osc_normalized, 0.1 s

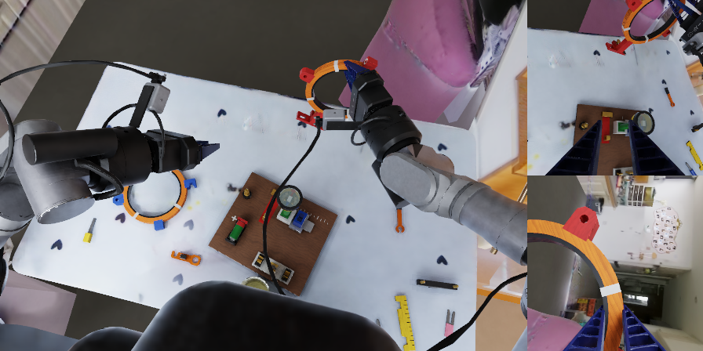R 658 -76 314, 80 56 -21, 13 17 98, 18. L 402 153 337, 62 -48 -62, -22 -86 45, 29. Camera 140 -12 915, 36 8 -93, 23 -97 0

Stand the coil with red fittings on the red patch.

[-0.014, 0.040, 0.009, -0.018, -0.012, 0.036, 1.00, -0.003, -0.009, 0.004, 0.002, -0.006, -0.004, 0.46]
